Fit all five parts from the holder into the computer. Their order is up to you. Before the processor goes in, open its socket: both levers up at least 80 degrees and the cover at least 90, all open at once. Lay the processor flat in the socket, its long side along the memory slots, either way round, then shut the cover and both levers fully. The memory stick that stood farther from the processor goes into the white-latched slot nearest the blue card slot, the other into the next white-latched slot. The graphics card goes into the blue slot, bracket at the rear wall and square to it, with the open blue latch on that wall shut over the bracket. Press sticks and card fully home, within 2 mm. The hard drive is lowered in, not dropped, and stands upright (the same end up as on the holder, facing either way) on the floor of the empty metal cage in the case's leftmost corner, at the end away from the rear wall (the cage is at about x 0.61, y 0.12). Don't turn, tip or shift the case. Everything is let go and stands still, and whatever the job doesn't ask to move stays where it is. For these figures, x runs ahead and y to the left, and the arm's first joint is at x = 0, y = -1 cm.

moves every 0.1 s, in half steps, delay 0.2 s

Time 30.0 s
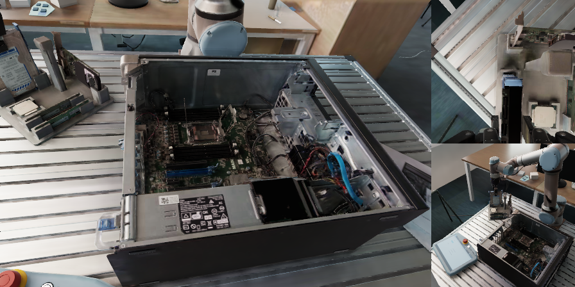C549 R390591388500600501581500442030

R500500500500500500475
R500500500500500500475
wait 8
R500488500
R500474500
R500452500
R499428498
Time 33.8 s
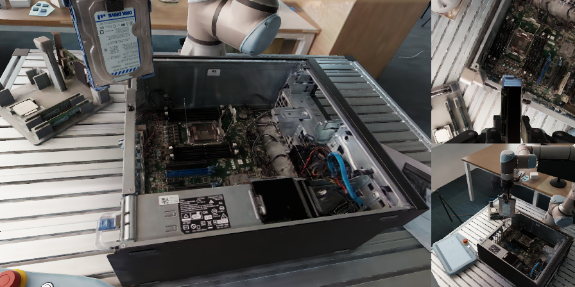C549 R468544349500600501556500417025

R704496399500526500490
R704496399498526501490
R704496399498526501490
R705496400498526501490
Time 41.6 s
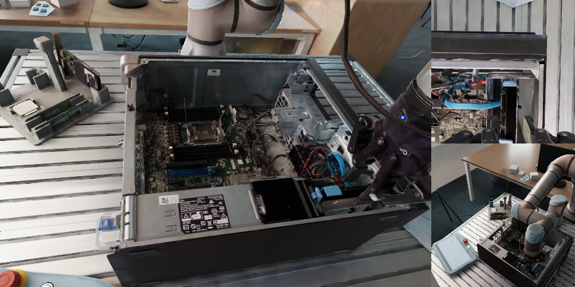C549 R563579302499600501518501402033

R328484574500432500511
R310496581500424500500
R302498586499420498500
R297500587499418498500
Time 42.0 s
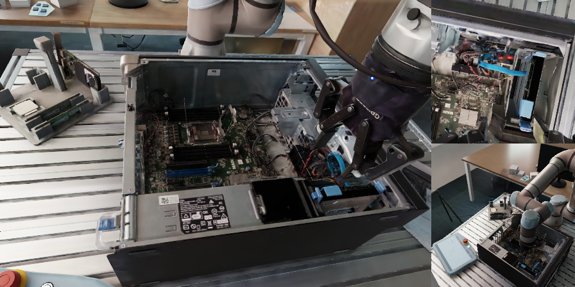C549 R548573308499600501538501408056

R296500588499416498500
R297500590500416500500
R299500589500416500500
R299500589500416500500
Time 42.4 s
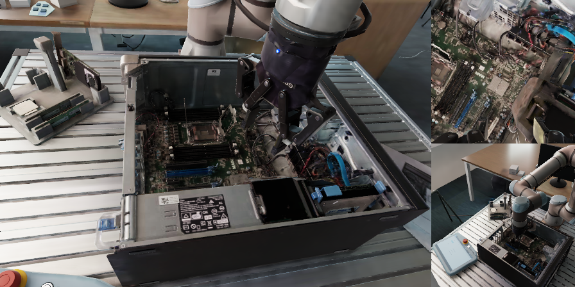C549 R524573318500600500567500426056

R297500590500416500500
R296498588500416500500
R296498588500416500500
R296498588500416500500
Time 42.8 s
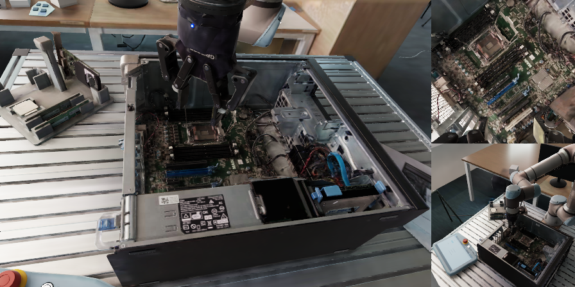C549 R500573329500600501588500453056

R297500590500416500500
R297500590500414500500
R297500590500414500500
R297500590500414500500
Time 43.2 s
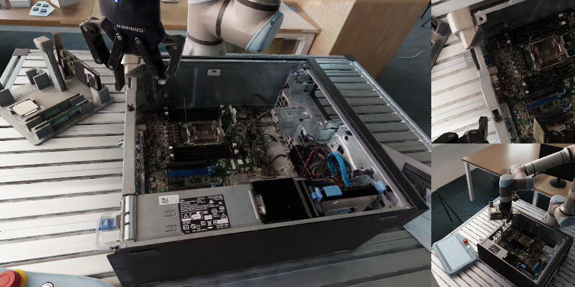C549 R475573339500600501599500487056

R295498591500416500500
R295498591500416500500
R294496590500416500500
R294494590500416500500
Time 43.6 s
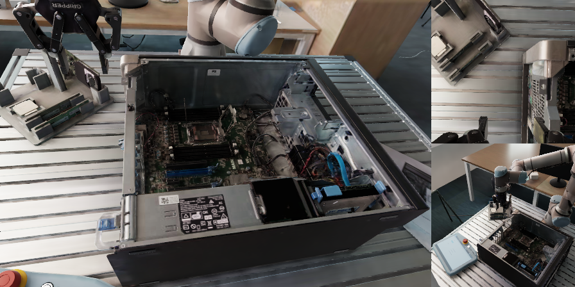C549 R451573350500600501597500522056

R290494591500416500500
R286494592500416500500
R305538583502424499500
R325582576502434499500
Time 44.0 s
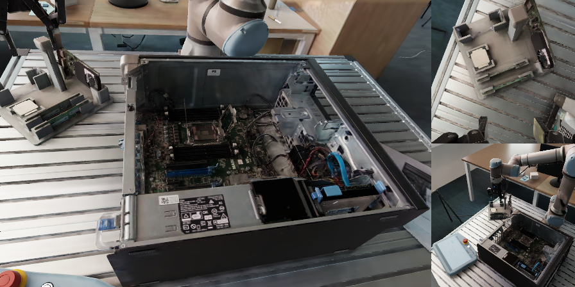C549 R426572360500600501584500555056

R379628553500452500500
R425658533500468500500
R463646519500480500500
R487624509500490500500
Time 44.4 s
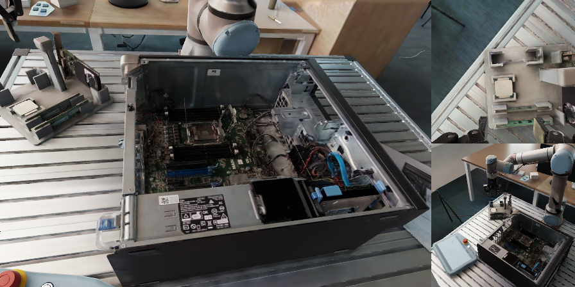C549 R405580369500600501565499576056

R495584504
R500552503
R500528500
R500514500
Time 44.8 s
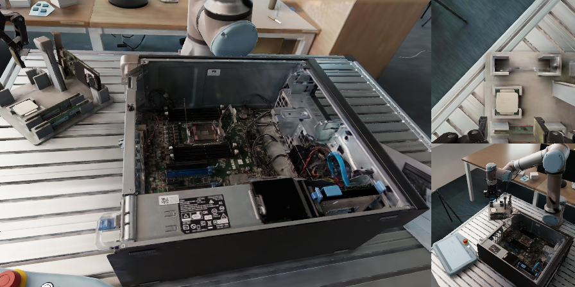C549 R402595370500600501560499580056

R500506500
hold
hold
hold
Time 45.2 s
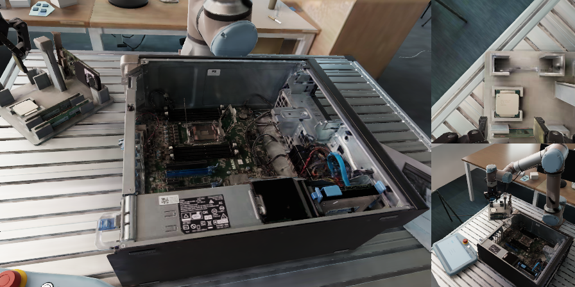C549 R402597371500600501560500580056

R498514501
R498526501
R498562501
R498592501
R500614503
R501626502
R501608502
